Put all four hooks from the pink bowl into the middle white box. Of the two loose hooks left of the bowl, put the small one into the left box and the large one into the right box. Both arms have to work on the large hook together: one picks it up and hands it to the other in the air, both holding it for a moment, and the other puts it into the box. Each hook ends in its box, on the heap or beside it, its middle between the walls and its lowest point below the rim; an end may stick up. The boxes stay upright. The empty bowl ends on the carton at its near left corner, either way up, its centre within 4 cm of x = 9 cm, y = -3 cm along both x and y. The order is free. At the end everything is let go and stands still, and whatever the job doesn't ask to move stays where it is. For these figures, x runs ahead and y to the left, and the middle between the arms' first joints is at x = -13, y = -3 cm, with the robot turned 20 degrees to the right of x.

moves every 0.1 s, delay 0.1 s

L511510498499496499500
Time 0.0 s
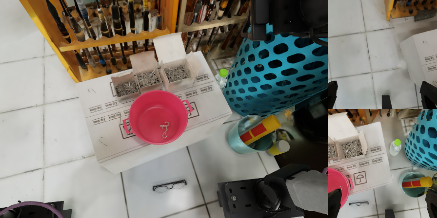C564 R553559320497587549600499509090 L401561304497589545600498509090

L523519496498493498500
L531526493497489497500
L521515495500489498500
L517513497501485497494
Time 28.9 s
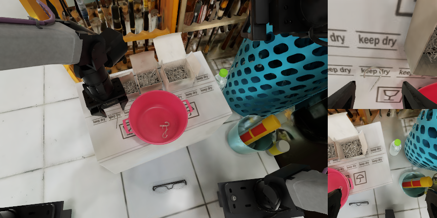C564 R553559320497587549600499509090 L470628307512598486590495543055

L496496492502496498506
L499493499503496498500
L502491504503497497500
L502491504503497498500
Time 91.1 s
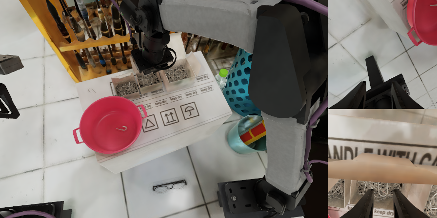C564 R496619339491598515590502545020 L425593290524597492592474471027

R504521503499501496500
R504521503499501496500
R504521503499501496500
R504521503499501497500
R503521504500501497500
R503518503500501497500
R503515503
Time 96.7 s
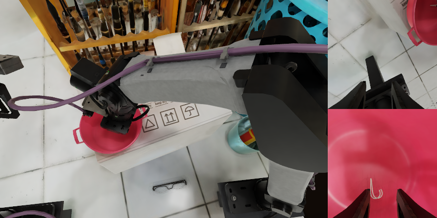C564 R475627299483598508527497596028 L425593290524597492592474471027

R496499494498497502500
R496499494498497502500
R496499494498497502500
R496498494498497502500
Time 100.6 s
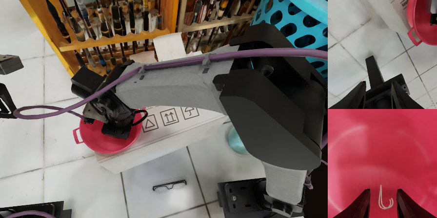C564 R475633296485599504522500598028 L425593290524597492592474471027

R504514498498500497500
R505517498498500496500
R506519497498500495500
R500500500500500500500
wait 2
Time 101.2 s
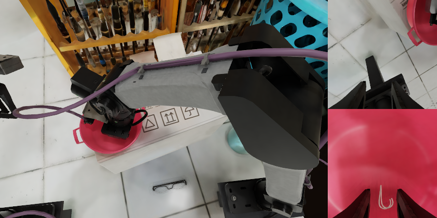C564 R475633296485599503522500598028 L425593290524597492592474471027

hold
R500501500500500500495
R500501500500500500495
R500501500500500500493
R500501500500500500493
R500501500500500500493
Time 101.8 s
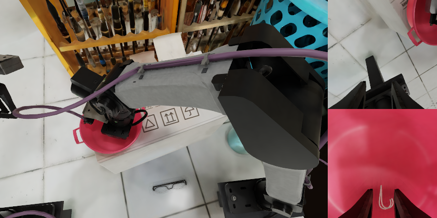C564 R475633296485599503522500598021 L425593290524597492592474471027

R500501500500500500493
R501501500500500500494
R501501500500500500495
R501501500500500500495
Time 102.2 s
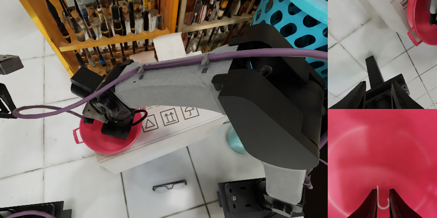C564 R475633296485599503522500598011 L425593290524597492592474471027

R501501500500500500495
R501501500500500500495
R501501500500500500495
R501501500500500500507
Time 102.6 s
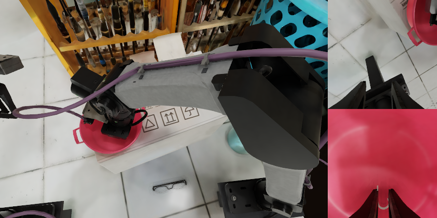C564 R475633296485599503521500598010 L425593290524597492592474471027

hold
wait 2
R500489500501502501500
R499476500502504501500
R498461500504511505500
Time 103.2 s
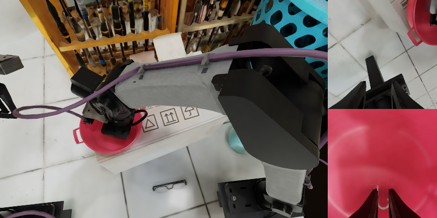C564 R475633296485599503522500598011 L425593290524597492592474471027

R496445501507517508500
R498433507509521512500
R504432514510523512500
R516448525509525511500
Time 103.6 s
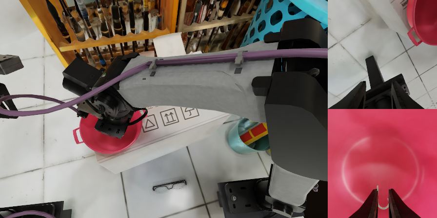C564 R473618296476597511535498594011 L425593290524597492592474471027

R524464534509526510500
R522478530507520507500
R521482536509520508500
R518482538510520511500
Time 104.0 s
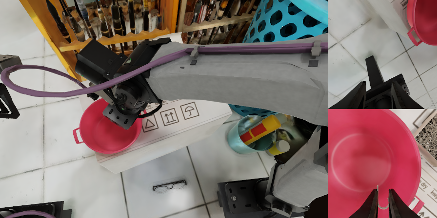C564 R480613302476595519551496586011 L425593290524597492592474471027

R514481532509517511500
R515479538511518512500
R514477542512519514500
R512479535511516512500
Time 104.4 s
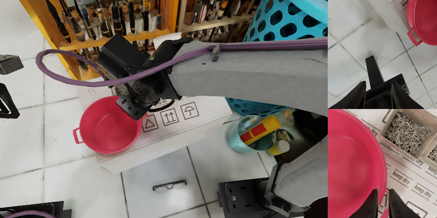C564 R488614310474592529565495576011 L425593290524597492592474471027

R513478540511518512500
R512477544512519513500
R510479538511517512500
R508481543512519512500
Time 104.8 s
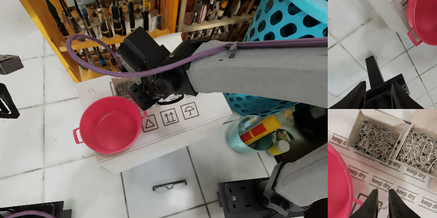C564 R494614320473588538576495564011 L425593290524597492592474471027

R503481547513520513500
R500481541511517512500
R499494537509515510500
R497506530507512507500
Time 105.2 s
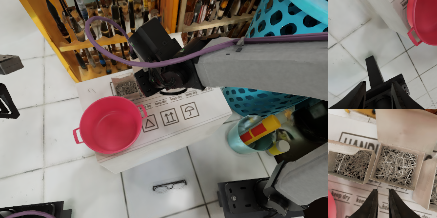C564 R495612330471582549585498553011 L425593290524597492592474471027

R496512526506510506500
R498510524506510505500
R498500521506508505500
R497497519506507505500
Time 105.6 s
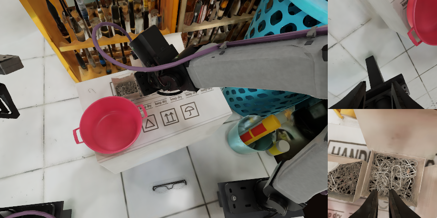C564 R494618333472581551588499548011 L425593290524597492592474471027

R498497517506506504500
R499500516505505503500
R500502515504505502500
R500502515504505502500
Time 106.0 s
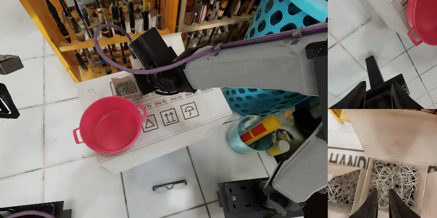C564 R493620335472580553588500547011 L425593290524597492592474471027

R500501514504504502500
R499500514504504502500
R500497513504504502514
R501495512504504501509
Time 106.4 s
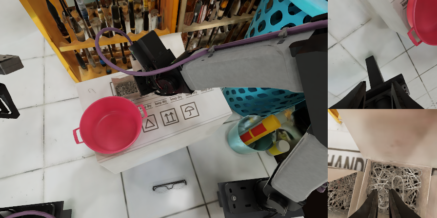C564 R493623336472580553588500547015 L425593290524597492592474471027

R501494511504504501500
R501493511504504501500
R501493511503504501500
R501493511503504502500
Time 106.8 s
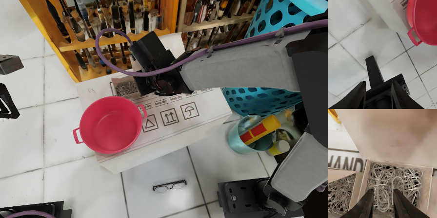C564 R493623337472580554589500546020 L425593290524597492592474471027

R501493511503504502500
R501493511503504502500
R501493510503504502500
R500493510503504502500
R500493509503503501500
R500493508503503501500
R500494508503503501500
R500494508503503501500
R499493508503503501500
R499494508503503501500
R499494508503503501500
R499493508503503501500
R499493508503502501500
R499493508503502502500
R499493508503502502500
R499493507503502502500
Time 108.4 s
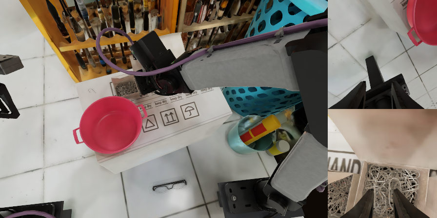C564 R493623337472579554589500546020 L425593290524597492592474471027

R499494507502502501500
R500494507502502501500
R500494506502502501500
R500494506502502501500
R500494506502502501500
R500494506502502501500
R500494506502502501500
R499494506502502501500
R499494506502502501500
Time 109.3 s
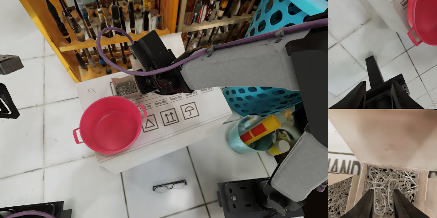C564 R494623338473579555589500545020 L425593290524597492592474471027

R498494505
R498495505
R498495504
R498495504
